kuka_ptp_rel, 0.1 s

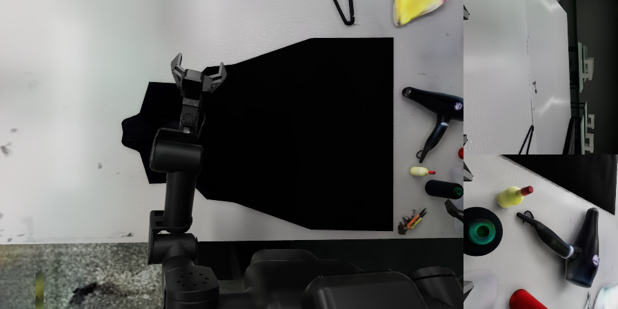R joints 34 -28 -62 -78 -4 10 71, 149 -680 111, 70 12 -71, 17 -98 0, 97. L joints -2 13 -1 -118 11 40 -3, 558 224 226, 95 -15 -28, -16 -99 -2, 107. Camera 287 202 968, 0 -9 -100, 2 -100 9

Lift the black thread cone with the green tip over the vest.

R: PTP_REL {A1 -0.72, A2 -0.18, A3 0.79, A4 0.88, A5 0.26, A6 -0.38, A7 -0.45}
R: GRIP(92.3)
